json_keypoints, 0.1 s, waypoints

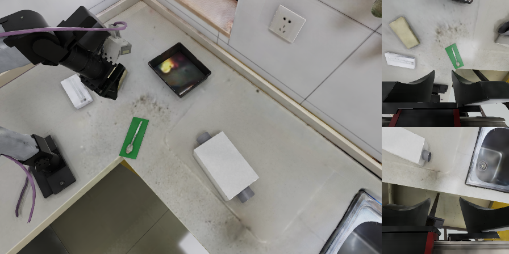R 312 -325 253, 55 15 -82, 32 -95 4, 80. L 299 303 198, 35 4 -93, 22 -98 4, 46. Camera 284 -114 725, 24 30 -92, 79 -61 0
{"right": {"points": [245.7, -343.6, 351.0, 296.0, -277.8, 250.7, 327.9, -372.9, 254.6]}, "left": {"points": [256.5, 298.2, 310.1, 306.0, 271.0, 199.3, 291.8, 335.3, 196.7]}}

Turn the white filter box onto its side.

{"right": {"points": [252.4, -340.2, 336.5, 299.3, -265.1, 241.3, 346.5, -353.2, 247.7]}, "left": {"points": [272.5, 279.9, 273.6, 318.0, 258.4, 160.0, 295.7, 319.3, 158.0]}}
